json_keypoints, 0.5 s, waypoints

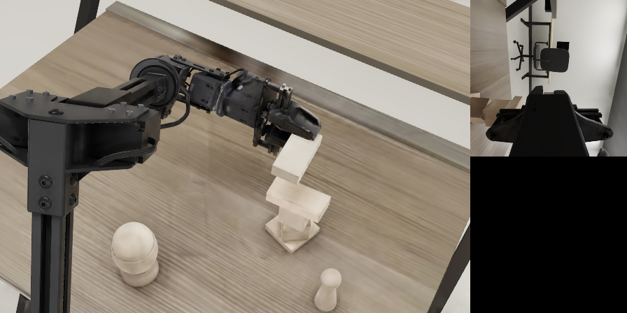R 374 -5 130, 10 -99 -7, 4 -7 100, 14. Camera -3 -168 601, 52 34 -78, 55 -83 0
{"arm": {"points": [361.7, 114.2, 138.5, 373.2, -3.7, 113.1, 374.7, -6.0, 147.0]}}

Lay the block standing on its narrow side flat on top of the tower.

{"arm": {"points": [359.5, 99.3, 110.4, 369.1, -20.2, 99.8, 369.4, -20.3, 119.8]}}
